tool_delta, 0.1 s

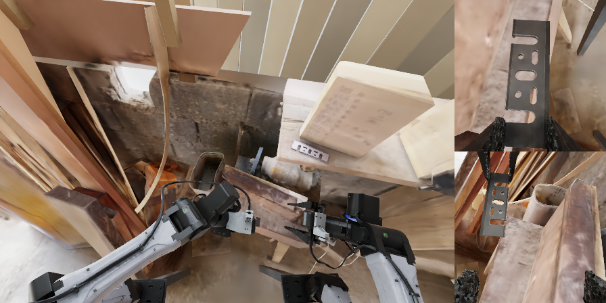R 201 577 103, -83 45 32, 19 -31 93, 68. L 37 619 104, 52 85 10, -15 20 -97, 29. Camera 785, 1 87 50, 100 -1 0

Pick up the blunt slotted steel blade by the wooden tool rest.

R512495511501506501501 L519480481506507507471
